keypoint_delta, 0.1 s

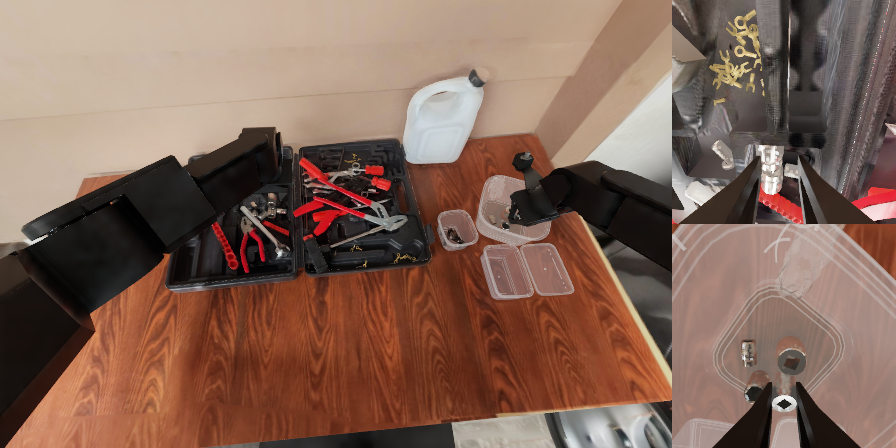R 374 576 331, -5 98 17, 97 1 25, 17. L -167 573 400, -8 100 -1, 99 8 9, 28. Base. Camera 617, -3 87 49, 100 4 0

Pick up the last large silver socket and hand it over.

R500500500513500503487500496 L500499501502501501493500500 B500500500
